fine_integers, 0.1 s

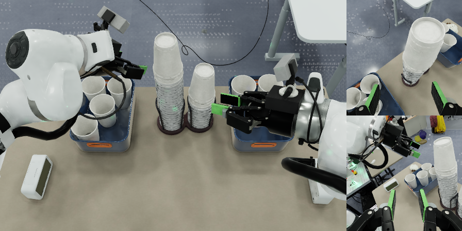R 428 -103 452, 44 86 -26, 79 -51 -34, 44. L 614 113 386, 55 -49 -68, -64 -77 4, 89. Camera 0 -4 1058, 55 1 -83, 0 -100 -2
42784,-10266,45243,-18662,-7256,-11449,4420,61437,11348,38567,24787,-8641,10608,8885

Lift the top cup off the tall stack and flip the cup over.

42776,-10248,45241,-18659,-7244,-11446,4417,61960,7700,42783,23035,-9275,12360,8903
